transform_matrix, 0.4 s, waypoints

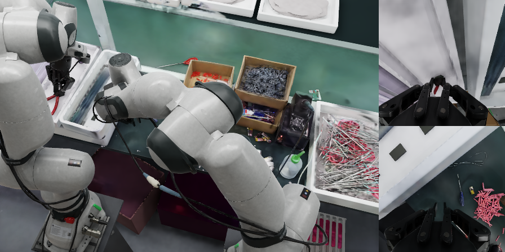R 375 236 57, 0 0 -100, 78 -63 0, 23. L 399 563 107, -43 17 -89, -36 -93 0, 31. Camera -240 -148 1151, 51 14 -85, 26 -96 0
right matrix: 0.630 0.777 0.002 0.375 0.777 -0.630 0.001 0.236 0.002 0.001 -1.000 0.057; gripper: 0.023
left matrix: 0.829 -0.356 -0.432 0.399 -0.314 -0.935 0.167 0.563 -0.463 -0.003 -0.886 0.107; gripper: 0.031

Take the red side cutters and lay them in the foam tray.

right matrix: 0.557 0.831 -0.009 0.412 0.830 -0.557 -0.020 0.236 -0.021 0.003 -1.000 0.056; gripper: 0.022
left gripper: 0.046
